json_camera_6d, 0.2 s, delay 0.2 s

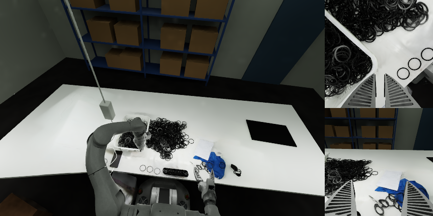R 302 458 1029, 10 -42 90, 99 10 -6, 119. L -190 358 1198, -10 64 77, 60 65 -47, 20. Camera 1280, 3 -69 -73
{"right": {"position": [0.302, 0.458, 1.029], "rotation": [0.069, -0.904, -0.422, 0.993, 0.104, -0.059], "gripper": 0.119}, "left": {"position": [-0.190, 0.358, 1.198], "rotation": [0.796, -0.413, 0.443, 0.598, 0.652, -0.466], "gripper": 0.020}}

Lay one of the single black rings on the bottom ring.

{"right": {"position": [0.302, 0.458, 1.029], "rotation": [0.069, -0.904, -0.422, 0.993, 0.104, -0.059], "gripper": 0.119}, "left": {"position": [-0.160, 0.393, 1.175], "rotation": [0.808, -0.402, 0.430, 0.585, 0.637, -0.503], "gripper": 0.021}}
